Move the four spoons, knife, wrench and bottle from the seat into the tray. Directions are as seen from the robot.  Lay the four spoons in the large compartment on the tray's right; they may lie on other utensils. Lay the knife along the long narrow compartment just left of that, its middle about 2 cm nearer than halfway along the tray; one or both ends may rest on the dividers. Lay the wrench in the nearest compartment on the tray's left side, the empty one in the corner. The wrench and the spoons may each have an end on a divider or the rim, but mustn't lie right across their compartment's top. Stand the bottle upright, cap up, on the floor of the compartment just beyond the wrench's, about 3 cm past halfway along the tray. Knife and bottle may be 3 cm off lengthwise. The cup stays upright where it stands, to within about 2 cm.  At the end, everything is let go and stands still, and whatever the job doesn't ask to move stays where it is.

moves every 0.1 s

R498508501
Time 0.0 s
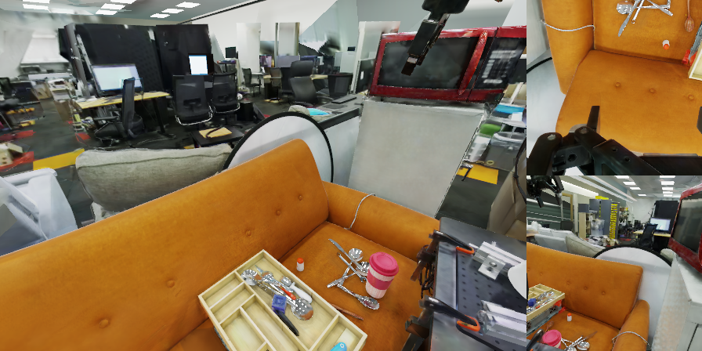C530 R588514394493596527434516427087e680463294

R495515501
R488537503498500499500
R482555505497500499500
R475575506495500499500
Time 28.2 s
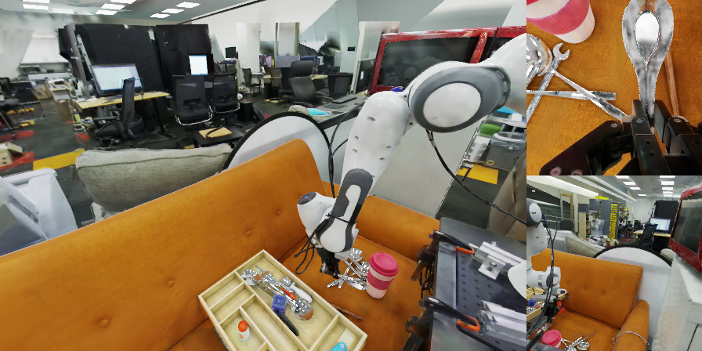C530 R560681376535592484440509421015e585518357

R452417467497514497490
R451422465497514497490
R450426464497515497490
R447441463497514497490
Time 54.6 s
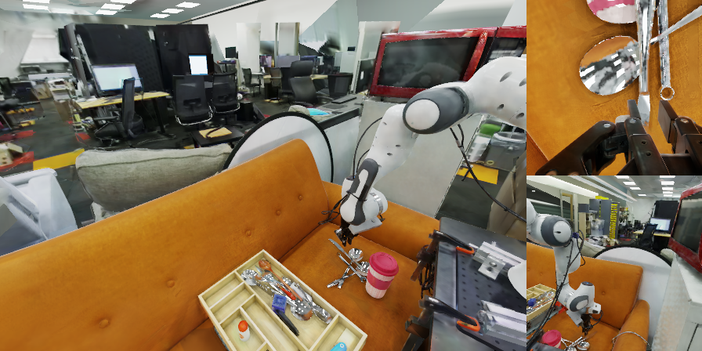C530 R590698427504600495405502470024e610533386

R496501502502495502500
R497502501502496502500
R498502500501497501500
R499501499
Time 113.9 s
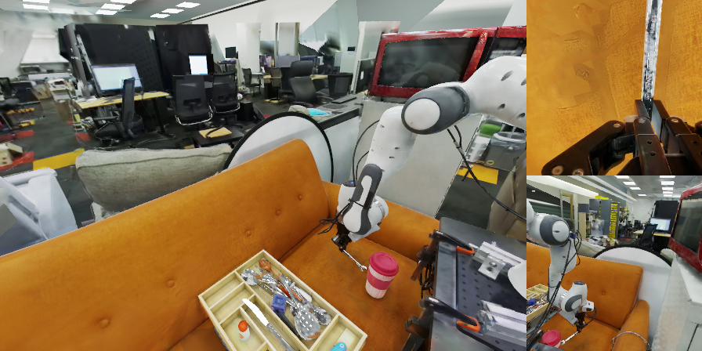C530 R583698419502600497410501457011e607532384

R502497500
R502501501
R501504502
R501504502
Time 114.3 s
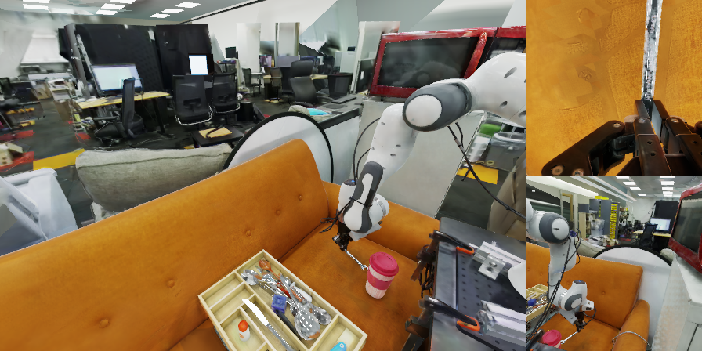C530 R584697418503600496410501457011e607531384

R500504503
R499504502
R499504502
R498504502
R498504502
R498504502
R498503502
R498503502
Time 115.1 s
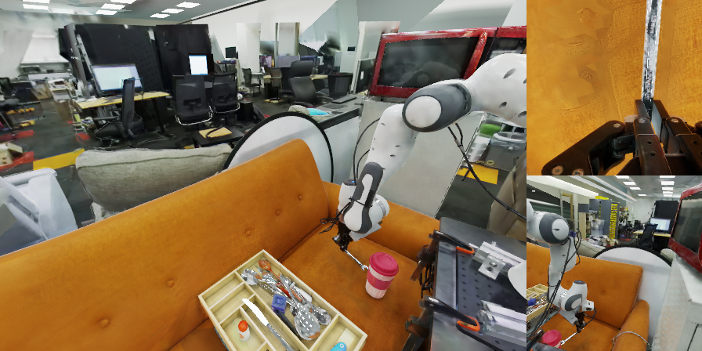C530 R584697418503600496410501457011e607531384

R498502502
R499501502
hold
hold
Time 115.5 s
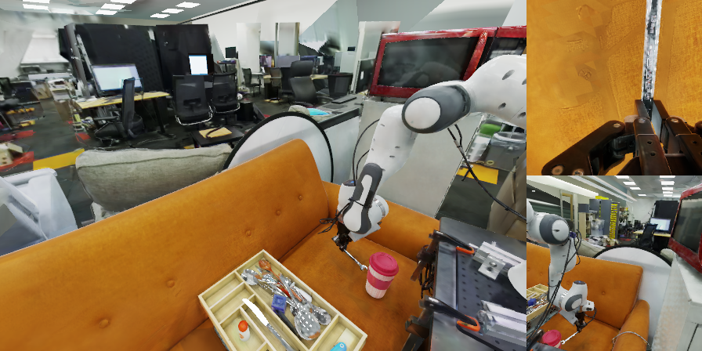C530 R583698419503600497410501457011e607532384

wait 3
R496493501
R492487503
R480471499
R469455493501499501490
R457441477501498500490
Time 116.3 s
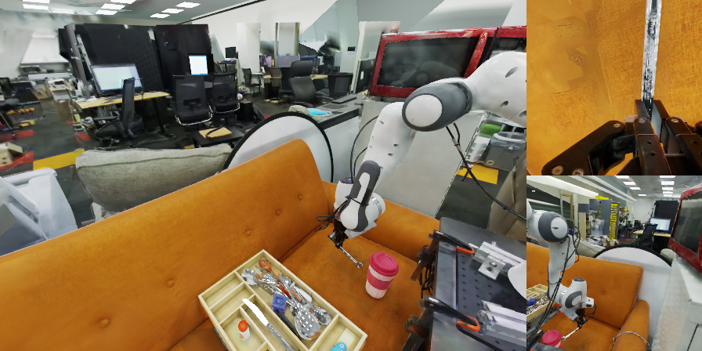C530 R577693421501600499411501455011e604528381

R451431460500497500490
R451429444499497499490
R454431436499497499490
R459435431500497499490
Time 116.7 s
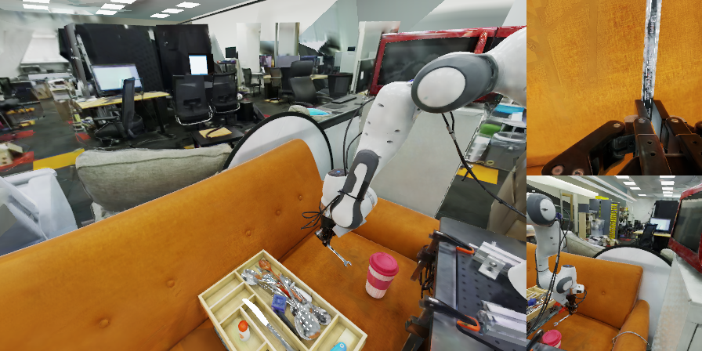C530 R557677408499600502413500451011e596515370

R463439430501497499490
R465443430501497499490
R466446430502496500490
R465449430502496500490
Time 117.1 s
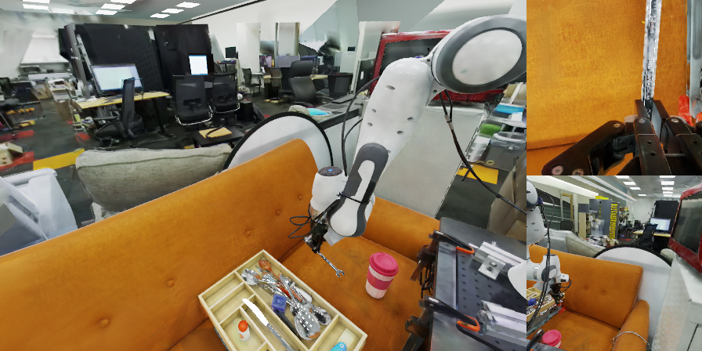C530 R541663388496600504415499447011e590503354

R465451430502496500490
R465454430502496500490
R465457430502496500490
R465461430502496500490
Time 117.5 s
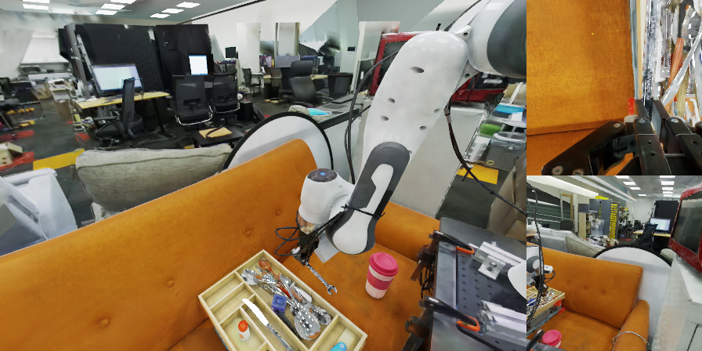C530 R526653366493600507419498441011e587495337

R465465430502497500490
R464470429502497499490
R461474430502497499490
R458481429502497500490
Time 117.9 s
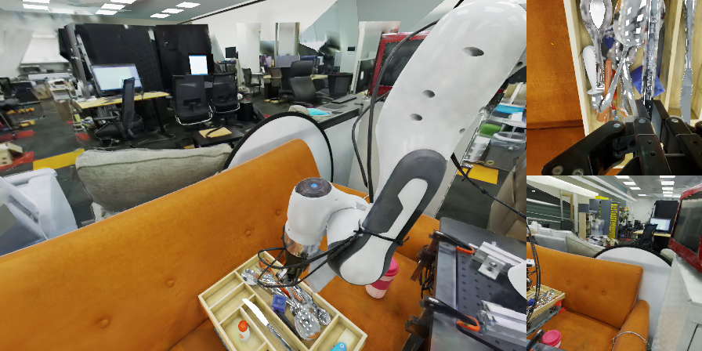C530 R513645343491599508422498437011e586492321

R456487428502497500490
R457500429502498500490
R456514430503498500490
R461538442503499499490
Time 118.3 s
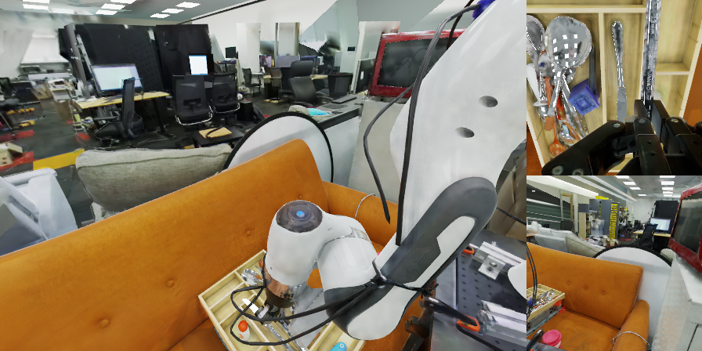C530 R501642321489599509424497435011e585494309

R466558452503499499490
R476569474
R484572491
R489563503
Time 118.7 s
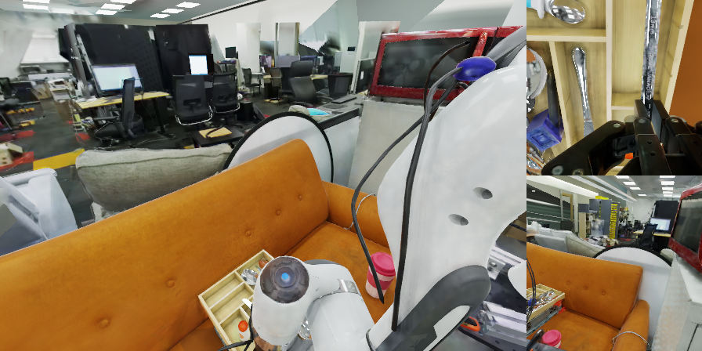C530 R495660307490599510425499434011e578511300

R490552506
R490538505
R491528504
R492518504
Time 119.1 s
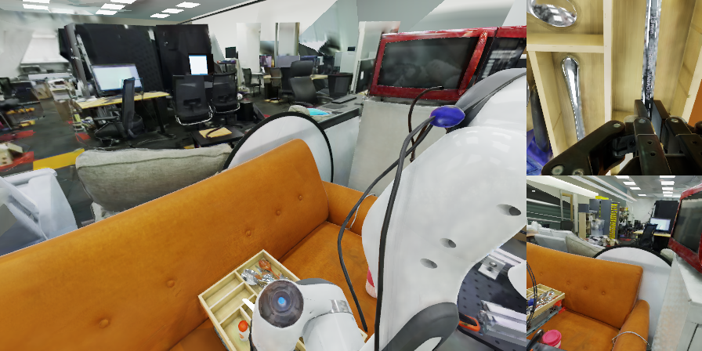C530 R495672308490599512425501434011e576522300

R493513504
R495509503
R496507503
R497505503
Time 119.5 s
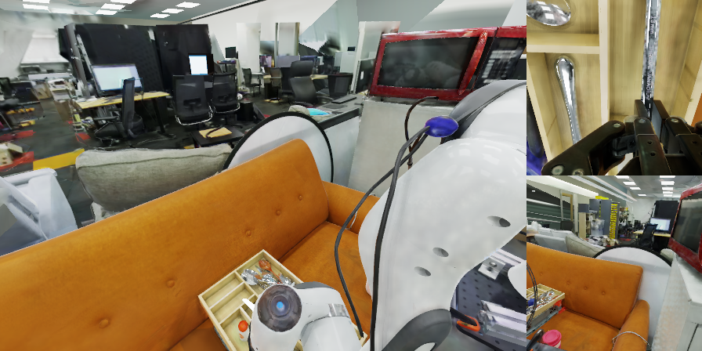C530 R494675308490599512425500433011e575525300

R497503503
R497502503499501500514
R498502503499501500513
R498502503499501500513
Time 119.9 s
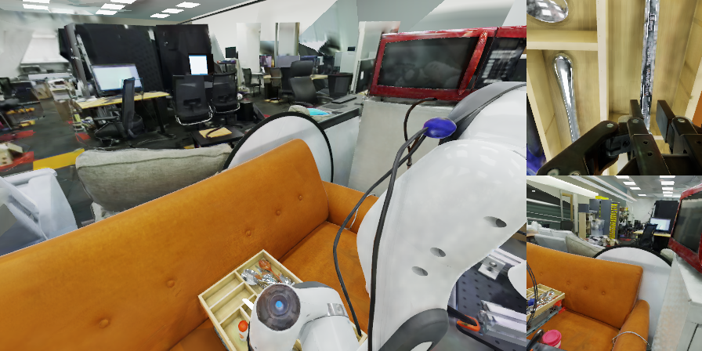C530 R493675308490599512425500434022e575526300

R500502501
R501502499
R501502498
hold
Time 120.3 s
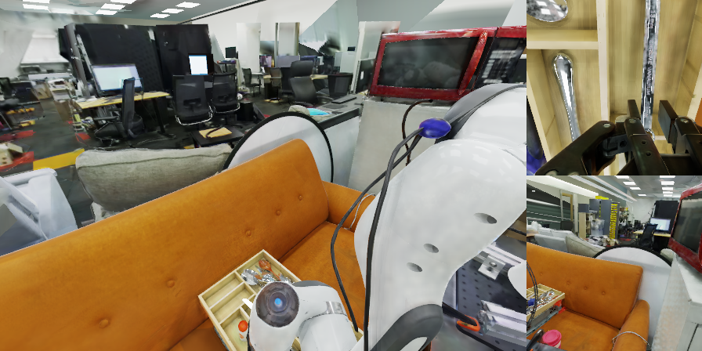C530 R493675308490599511424499435024e575526301

hold
hold
hold
hold
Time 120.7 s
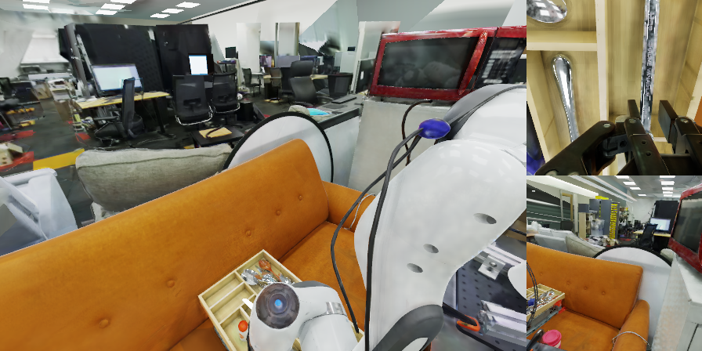C530 R493676308490599511425500434024e575526301

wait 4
R500492500
R500485500
R503463498
R506442495
R513424492
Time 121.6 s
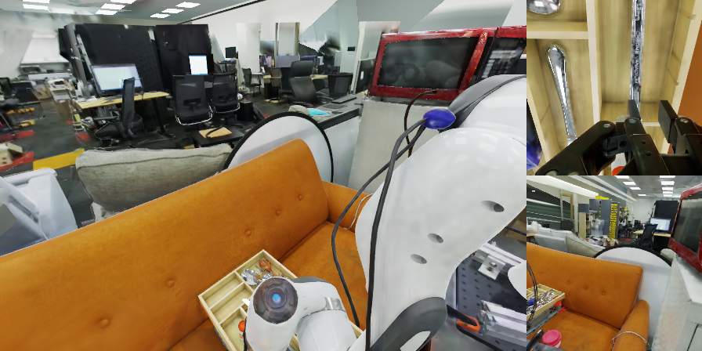C530 R490669307487599510425497434024e576521301

R522413490
R528421491501501496511
R531433493501501496510
R530453497501501496522
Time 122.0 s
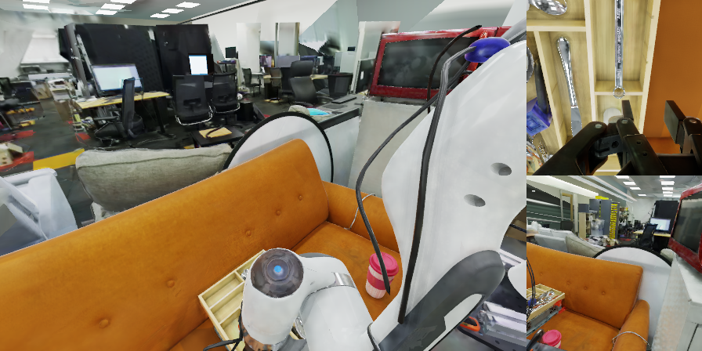C530 R491649304487599509425496434036e580505301

R528468500502501496514
R525480503502501497523
R521486503502500497513
R518489503502500497511
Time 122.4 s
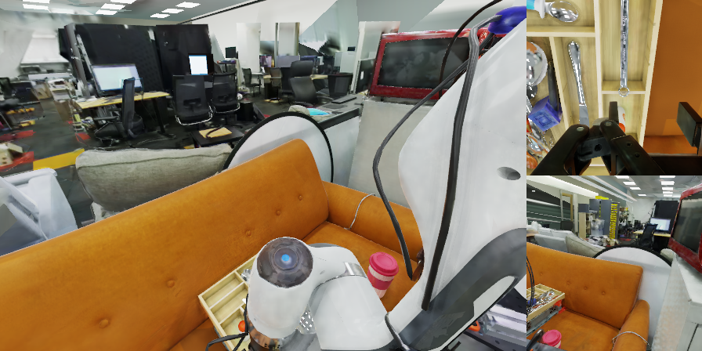C530 R494644303488599510425497434059e583500300

R515490503
R513490503
R513490502
R513490502
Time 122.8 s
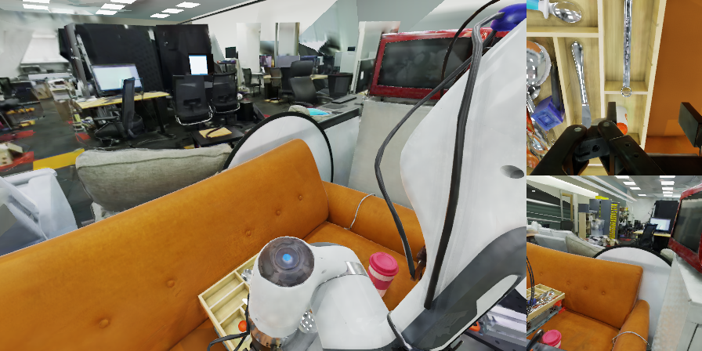C530 R495644304489599510425498434060e584499300

R511491501
R508493500
R505496500
R502499501
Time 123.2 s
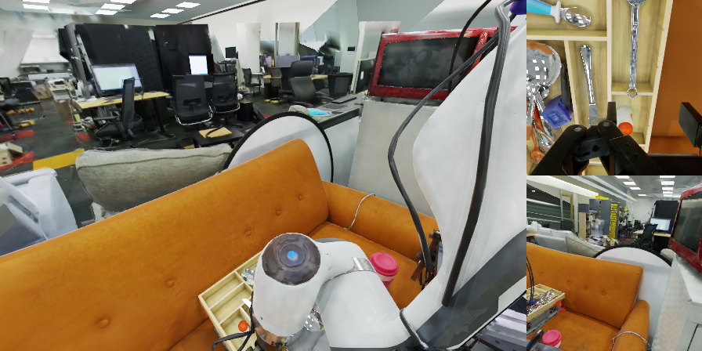C530 R497641304490599511425500434060e585496299

hold
R498503501
R498503500
R497503499
R497502499
R497502499
R497502499
R497502499
R497502499
R497502499
R497502499
R497502499
R497502499
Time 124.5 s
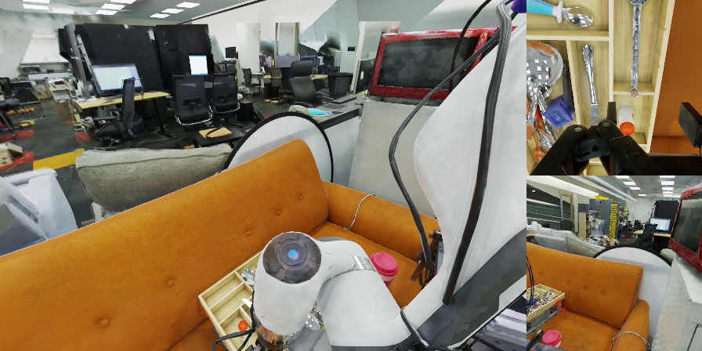C530 R498641304490599511425500434060e586496299

R498502499
R499502499
hold
hold
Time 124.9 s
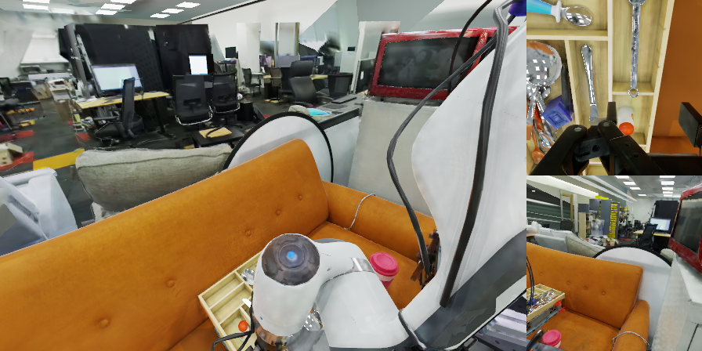C530 R497642304490599512425500434060e585497299

hold
hold
hold
hold
